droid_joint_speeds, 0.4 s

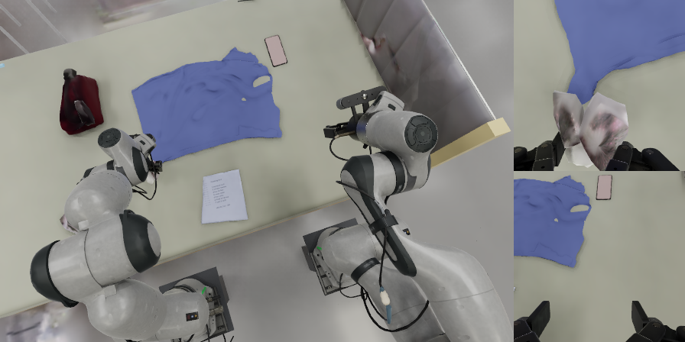R joints -2 -64 -10 -162 -6 127 -6, 350 -362 404, 49 0 -87, -1 -100 0, 89. L joints -11 16 12 -134 -5 148 18, 510 308 84, -2 0 -100, -25 -97 0, 52. Camera 76 3 1226, 25 -9 -96, -32 -95 0

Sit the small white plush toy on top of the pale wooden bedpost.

[0.00, 0.00, 0.00, 0.00, 0.00, 0.00, 0.00, 0.00, -0.18, -0.04, -0.10, -0.07, 0.05, 0.04, -0.32, 0.86]
